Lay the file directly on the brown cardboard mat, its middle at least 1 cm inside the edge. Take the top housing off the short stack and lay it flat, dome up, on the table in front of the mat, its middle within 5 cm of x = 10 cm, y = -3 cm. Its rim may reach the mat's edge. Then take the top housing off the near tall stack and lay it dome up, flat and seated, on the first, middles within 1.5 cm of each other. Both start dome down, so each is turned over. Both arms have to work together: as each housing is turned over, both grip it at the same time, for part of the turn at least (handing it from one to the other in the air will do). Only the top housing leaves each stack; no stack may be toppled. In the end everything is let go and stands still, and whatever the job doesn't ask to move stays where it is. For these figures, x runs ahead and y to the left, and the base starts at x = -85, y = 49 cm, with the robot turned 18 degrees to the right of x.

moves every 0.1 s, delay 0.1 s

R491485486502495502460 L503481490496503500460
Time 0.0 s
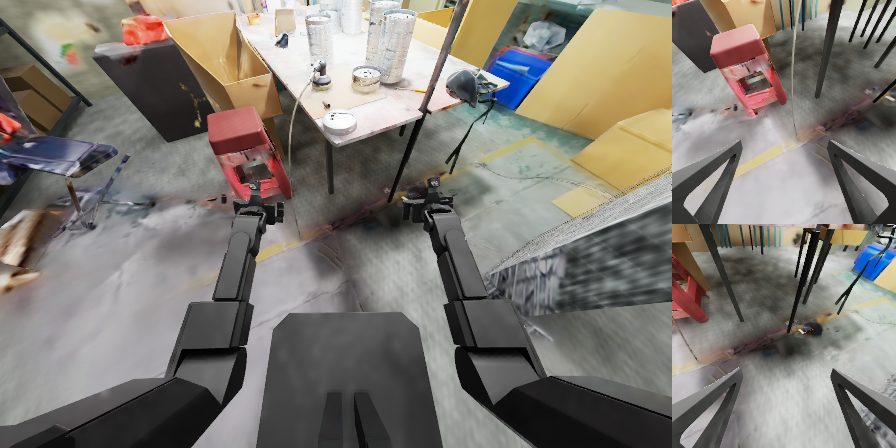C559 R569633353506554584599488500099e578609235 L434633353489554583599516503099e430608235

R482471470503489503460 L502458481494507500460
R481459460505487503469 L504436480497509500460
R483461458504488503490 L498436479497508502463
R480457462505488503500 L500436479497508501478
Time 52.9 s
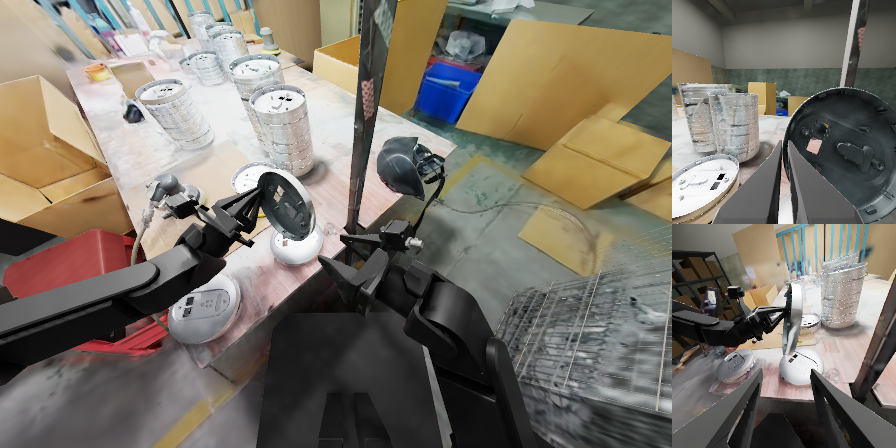C559 R496570282422517560562524575053e566603196 L462570313559480578579498439007e372547242

R499500497 L505505492503501497500
L505503493504501497500
L506502494503502496500
L506503495503502496500
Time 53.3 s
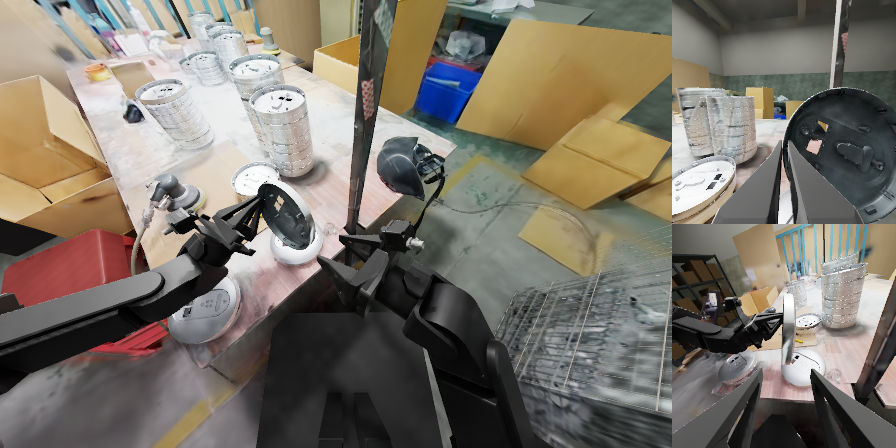C559 R496570282421517559562525575053e566603196 L462571309561476576578500437007e372548241

L506502494504501497500
L506502496502501497500
L505500498500500497500
L503498501
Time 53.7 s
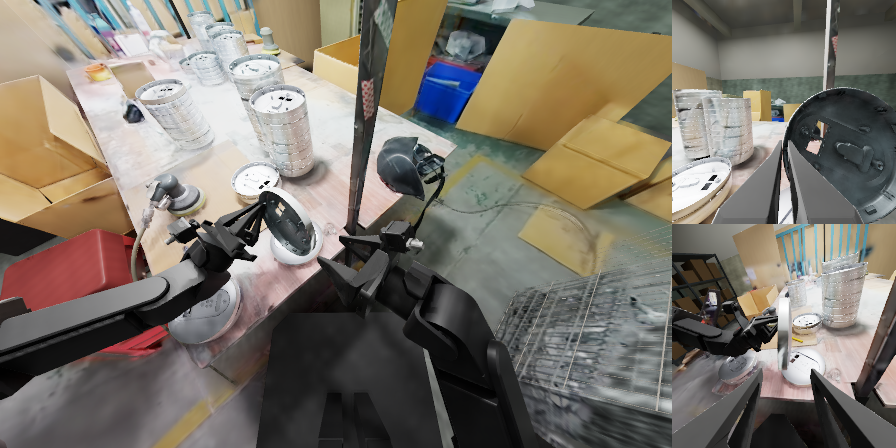C559 R496570282421517559562525575053e567603196 L463572307562473574577501436007e373549240

L505498500
L505498501
L504498501
L503499500
hold
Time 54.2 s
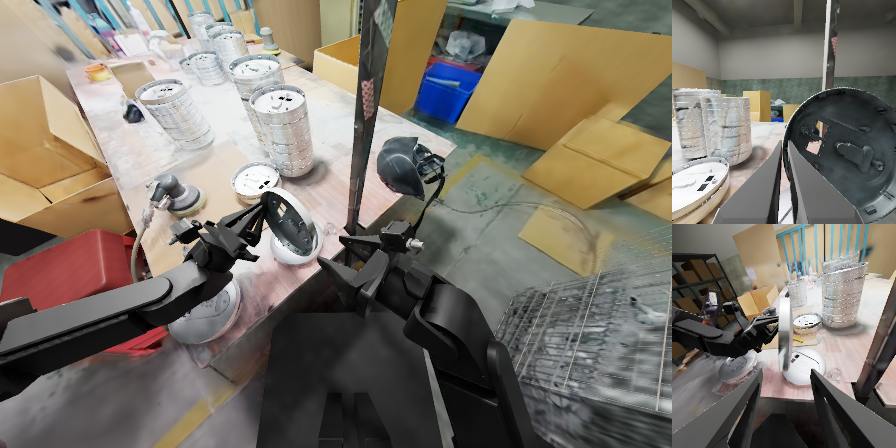C559 R496570282421517559562525575053e567603196 L464573307562472574577500436007e373550241

hold
hold
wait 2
R493501506499501501500
R488502510
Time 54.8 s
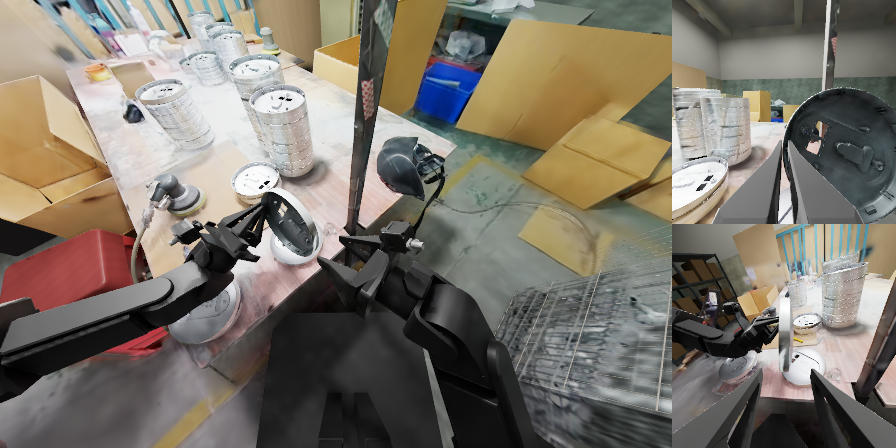C559 R496570282421517559562525575053e567603196 L464573307561472574577500436007e373551241

R486504512
R490504511e496505516
R491504510e500505516
R490504508
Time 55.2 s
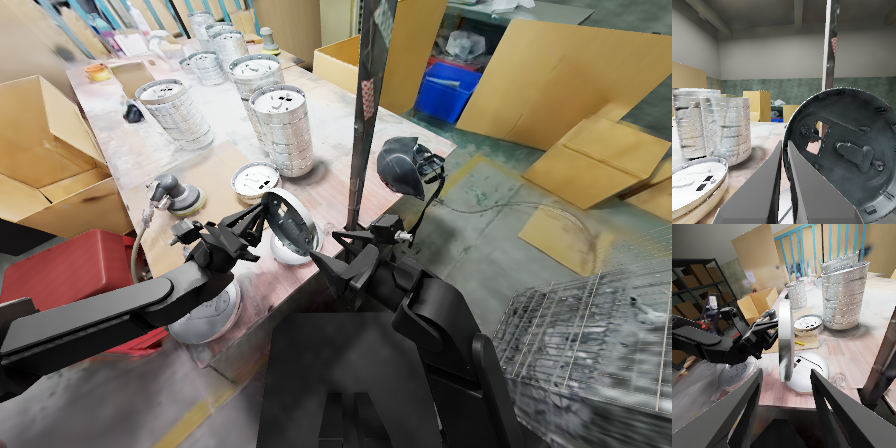C559 R493569284421516560562527574053e564604199 L464573307561472574577500436007e373551241

R491506510
R492506510
R492506509
R491504509e500504515
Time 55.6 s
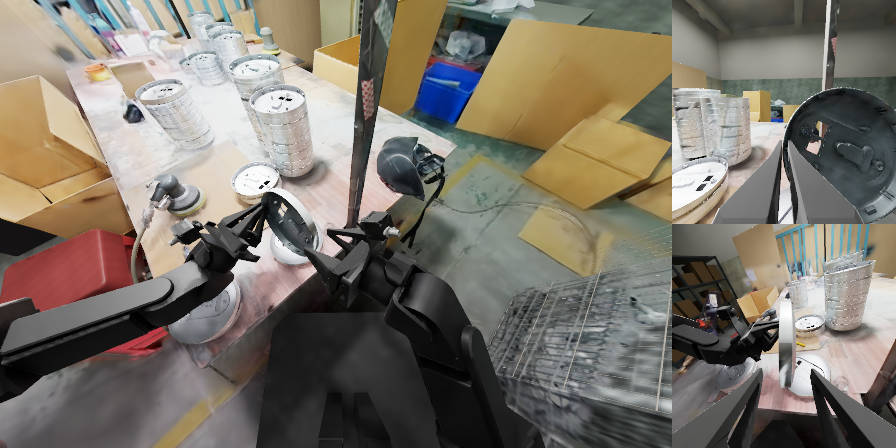C559 R490571286421516559561526575053e564605202 L464573307561472574577500436007e373551241

R492503509e502504516
R494502506
R498506504
R498506503499500499492
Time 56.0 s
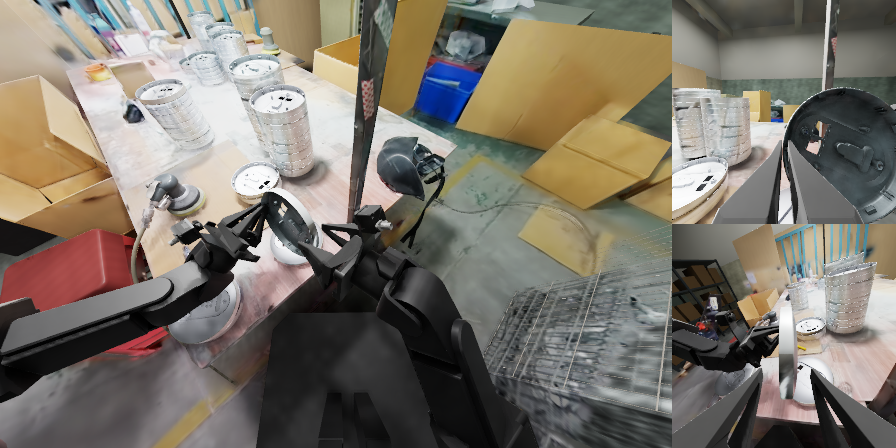C559 R488569288421515560561527574053e563606206 L464573307561472574577500436007e373551241

R498506503499500499492
R498506503499500499485
R498506503500500498485
R499504503500500499485
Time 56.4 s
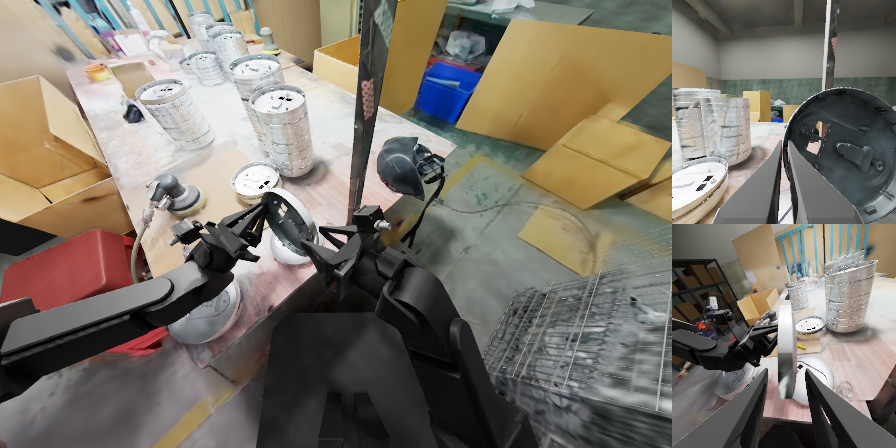C559 R488570288421516560561527574037e563606206 L464573307561472574577500436007e373551241

R500501502500501500485
R500500501500500500485
R500500500500500500487
R500500501500501500489
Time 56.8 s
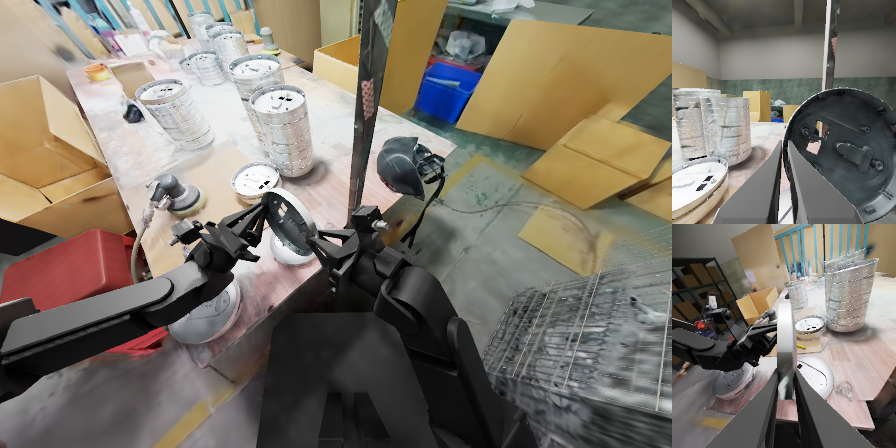C559 R488571288421516560562527574017e563606206 L464573307561472574577500436007e373551241

R500500501500500500493
R500500500500500500493
R500500501500500500493
hold
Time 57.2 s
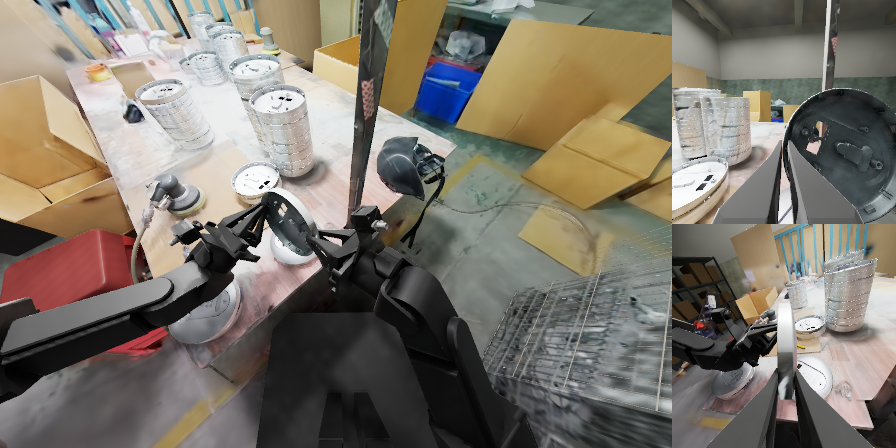C559 R488571288422516560562526574017e563606206 L464573307561472574577500436007e373551241

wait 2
L500500501500500500517
L500499501501500500517
L500499500501500500512
R501497500
